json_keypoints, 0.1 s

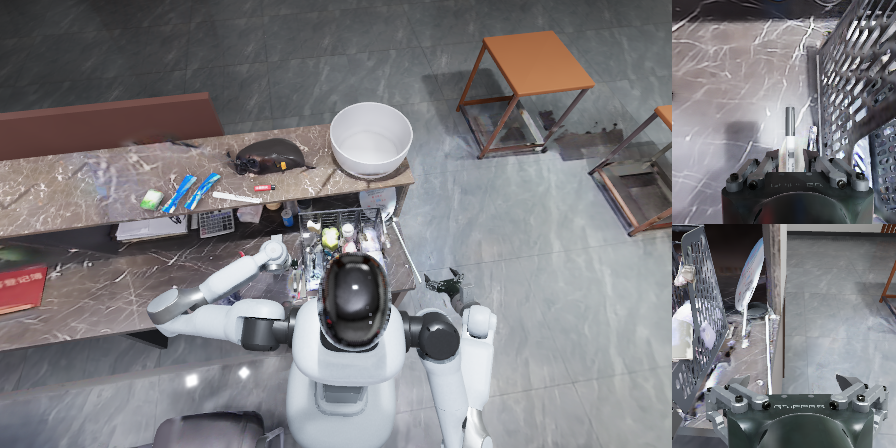R 306 -351 155, 79 20 -58, 25 -97 1, 102. L 327 229 61, 21 -8 -97, 13 -99 11, 29. Camera -173 28 1382, 48 2 -88, 4 -100 0
{"right": {"points": [211.3, -375.2, 224.1, 290.7, -292.3, 153.8, 321.5, -410.1, 155.2]}, "left": {"points": [302.1, 239.2, 178.4, 330.5, 205.2, 64.2, 324.4, 253.6, 58.8]}}

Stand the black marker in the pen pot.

{"left": {"points": [305.6, 235.8, 147.3, 333.0, 201.2, 33.0, 325.8, 250.5, 27.3]}}
